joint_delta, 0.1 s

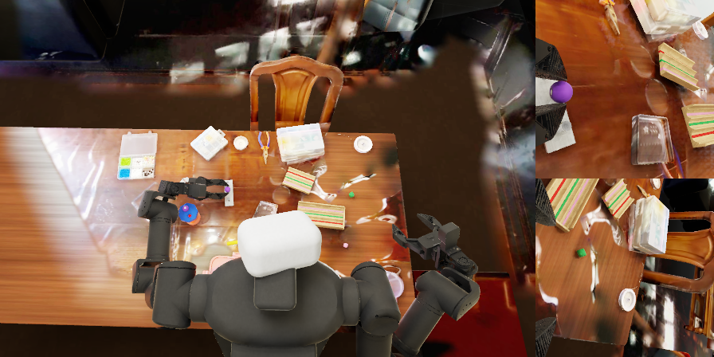R joints 32 -8 -59 -138 -3 43 77, 269 -445 232, 75 31 -58, 38 -93 -1, 92. L joints -6 26 2 -77 -21 -28 -75, 425 197 53, 20 -73 -65, -93 7 -36, 24. Camera -5 8 1345, 35 1 -94, 2 -100 -1

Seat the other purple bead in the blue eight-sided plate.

L521504519417516556464476
